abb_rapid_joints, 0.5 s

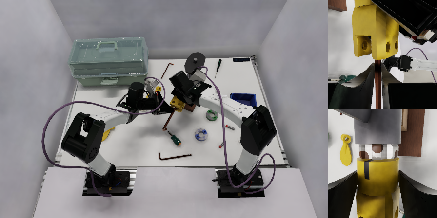R joints 41 101 82 -38 30 67, 369 -54 155, 70 -6 -71, -43 -84 -34, 64. L joints -27 92 47 18 45 -52, 286 4 154, 24 -91 -33, -22 -39 90, 10. Camera -167 25 946, 50 2 -87, -1 -100 -2
T_ROB_R: MoveAbsJ [41.3,101.0,82.4,-37.6,30.2,66.7], vmax, fine, tool0;
T_ROB_R: g_MoveTo 63.6;
T_ROB_L: MoveAbsJ [-27.0,92.3,46.6,18.2,45.0,-51.8], vmax, fine, tool0;
T_ROB_L: g_MoveTo 10.0;

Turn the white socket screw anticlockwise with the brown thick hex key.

T_ROB_R: MoveAbsJ [40.2,99.0,81.2,-36.1,28.6,67.3], vmax, fine, tool0;
T_ROB_R: g_MoveTo 56.8;
T_ROB_L: MoveAbsJ [-27.0,92.9,47.1,18.7,45.0,-51.8], vmax, fine, tool0;
T_ROB_L: g_MoveTo 0.0;
